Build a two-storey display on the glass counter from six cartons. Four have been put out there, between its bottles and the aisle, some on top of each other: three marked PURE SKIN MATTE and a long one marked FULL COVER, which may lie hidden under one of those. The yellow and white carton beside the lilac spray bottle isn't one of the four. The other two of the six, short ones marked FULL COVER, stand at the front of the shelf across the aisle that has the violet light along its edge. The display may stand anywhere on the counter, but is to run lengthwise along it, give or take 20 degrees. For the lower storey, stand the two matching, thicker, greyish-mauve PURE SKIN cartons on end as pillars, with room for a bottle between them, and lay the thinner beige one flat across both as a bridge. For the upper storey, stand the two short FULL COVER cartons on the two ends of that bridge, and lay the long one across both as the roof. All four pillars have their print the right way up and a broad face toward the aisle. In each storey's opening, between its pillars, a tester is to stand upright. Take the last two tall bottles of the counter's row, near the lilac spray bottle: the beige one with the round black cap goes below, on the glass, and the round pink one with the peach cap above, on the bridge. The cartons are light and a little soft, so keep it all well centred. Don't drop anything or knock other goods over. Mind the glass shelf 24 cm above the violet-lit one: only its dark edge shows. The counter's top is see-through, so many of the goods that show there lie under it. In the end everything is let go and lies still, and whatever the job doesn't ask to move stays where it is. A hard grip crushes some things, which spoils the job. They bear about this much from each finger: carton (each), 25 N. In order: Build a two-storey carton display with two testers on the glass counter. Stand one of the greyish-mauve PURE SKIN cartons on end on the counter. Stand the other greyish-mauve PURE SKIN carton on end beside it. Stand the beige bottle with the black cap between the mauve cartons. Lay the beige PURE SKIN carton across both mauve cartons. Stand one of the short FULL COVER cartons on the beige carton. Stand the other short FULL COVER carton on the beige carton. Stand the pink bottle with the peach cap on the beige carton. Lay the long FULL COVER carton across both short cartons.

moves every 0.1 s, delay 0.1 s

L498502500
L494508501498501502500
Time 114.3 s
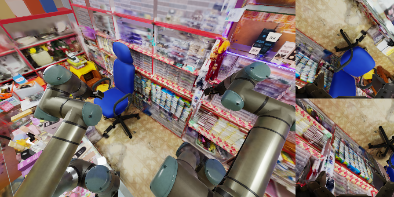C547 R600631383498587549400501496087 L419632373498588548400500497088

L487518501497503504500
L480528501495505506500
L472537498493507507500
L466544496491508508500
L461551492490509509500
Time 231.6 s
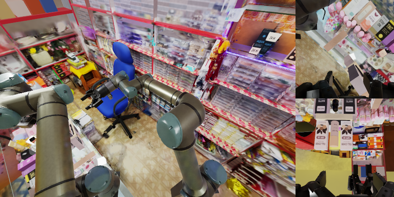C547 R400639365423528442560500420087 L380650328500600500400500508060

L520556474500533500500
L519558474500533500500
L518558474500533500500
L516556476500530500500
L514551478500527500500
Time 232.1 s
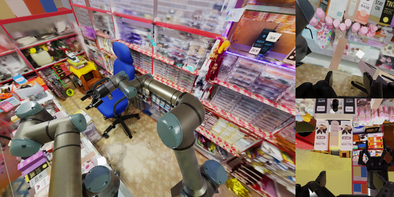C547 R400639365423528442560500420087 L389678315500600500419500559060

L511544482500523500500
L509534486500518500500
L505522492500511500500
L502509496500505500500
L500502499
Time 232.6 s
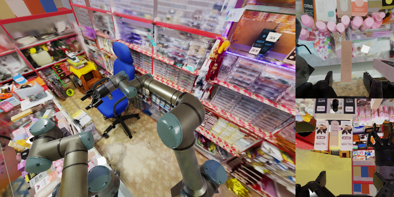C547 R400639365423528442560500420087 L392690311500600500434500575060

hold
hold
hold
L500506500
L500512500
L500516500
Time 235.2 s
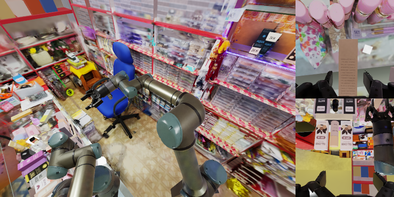C547 R400639365423528442560500420087 L392722311500600500434500575060

L500517499
L500515499
L500513499
L500510500
L501507500
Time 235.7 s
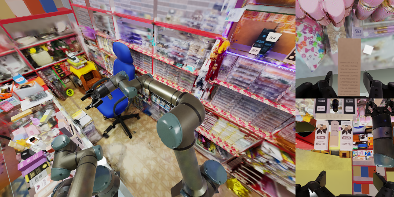C547 R400639365423528442560500420087 L392727311500600500434500575060

L500504500
L500504500
L500503500500500500477
L501502499500500500477
L500500500500500500478
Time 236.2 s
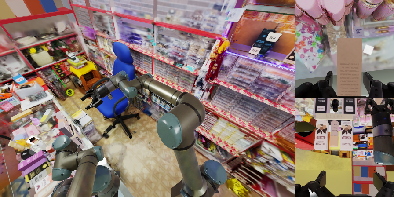C547 R400639365423528442560500420087 L392729311500600500434500575041

L500500500500500500494
hold
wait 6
L500492500
L500484500
L500469500
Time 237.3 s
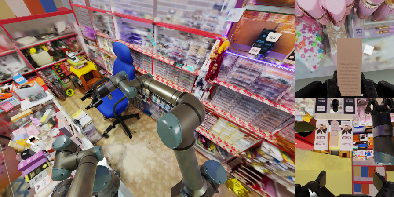C547 R400639365423528442560500420087 L392725311500600500434500575038

L500460500
L500448501
L500445500
L500442500
L500442500
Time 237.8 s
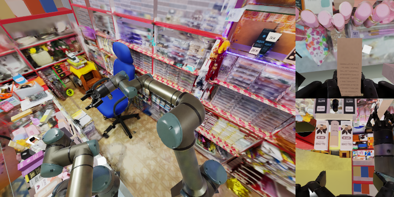C547 R400639365423528442560500420087 L392704311500600500434500575038

L500442500
L500442500
L500442500
L500442500
L500442500
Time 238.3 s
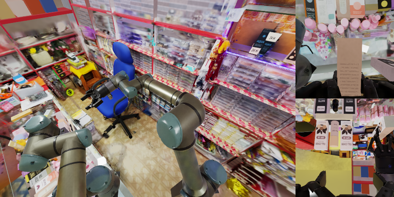C547 R400639365423528442560500420087 L392677311500600500434500575038

L500443500
L500442500
L500443500
L500463500
L500485500
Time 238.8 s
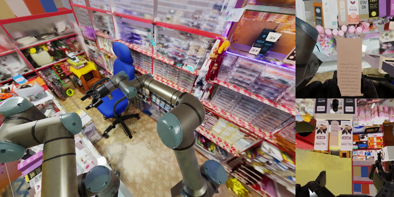C547 R400639365423528442560500420087 L392652311500600500434500575038

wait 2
L499500500500499500500
L498499503500495500500
L495497508500490500500
L493494514500485500500
L490493518500482500500
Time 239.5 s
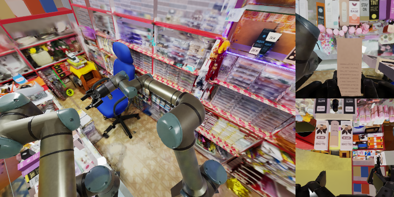C547 R400639365423528442560500420087 L390652313500600500426500567038

L488492522500478500500
L485492525500474500500
L483492528500471500500
L481493530500469500500
L479493532500468501500
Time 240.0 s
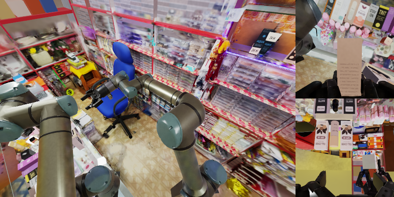C547 R400639365423528442560500420087 L383648326500600500404500527038

L478495532500468501500
L477496532500467500500
L476498532500468500500
L476499532501468500500
L477501530500470500500
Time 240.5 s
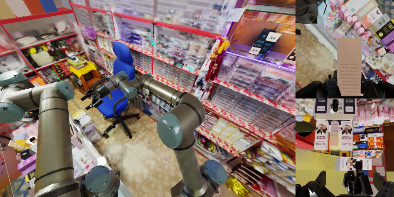C547 R400639365423528442560500420087 L373647340500600499402500481038

L478501527501472500500
L479502524500475500500
L481502521501478500500
L484503517500482500500
L489502513500487500500
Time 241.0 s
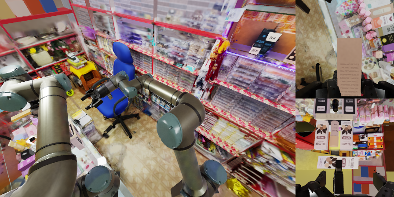C547 R400639365423528442560500420087 L364649350500600500416500445038

L493501508500492500500
L496499503500496500500
L498499501
hold
hold
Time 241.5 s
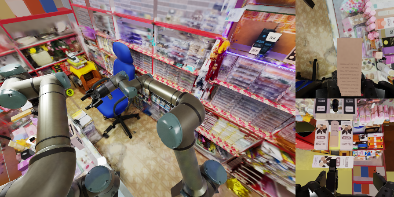C547 R400639365423528442560500420087 L362650352500600499420500440038

hold
L500505500
L500511500
L500515500
L500514500
L500511499
L501508499
L501504499
